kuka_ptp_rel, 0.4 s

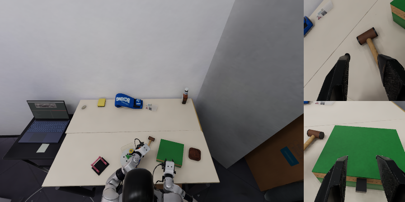R joints 8 -50 27 -57 49 20 -67, 243 -169 115, 93 -16 -32, -16 -99 2, 36. L joints -41 17 -37 -24 -6 70 1, 358 -3 106, 80 -38 -46, -59 -65 -48, 34. Camera -62 -44 1023, 69 -2 -73, -3 -100 0

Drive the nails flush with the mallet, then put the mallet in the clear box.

R: PTP_REL {A1 -2.96, A2 1.80, A3 1.44, A4 1.50, A5 0.97, A6 1.10, A7 -1.19}
R: GRIP(36.2)
L: PTP_REL {A1 5.50, A2 17.06, A3 -3.68, A4 -11.14, A5 3.75, A6 -14.32, A7 -2.75}
L: GRIP(34.3)
